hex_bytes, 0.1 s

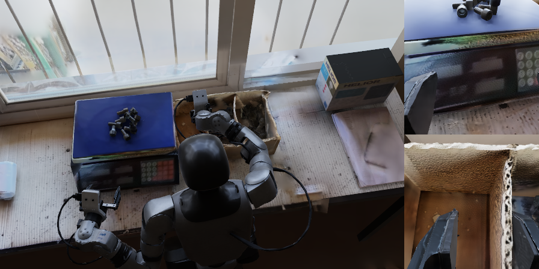R -8 1228 808, -12 72 69, 99 0 17, 40. L -293 1152 479, 12 26 96, 99 -6 -11, 80. Camera 1319, 0 86 50, 100 0 0

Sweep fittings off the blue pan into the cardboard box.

86C80975D80E8907E47F6800800800800800800000
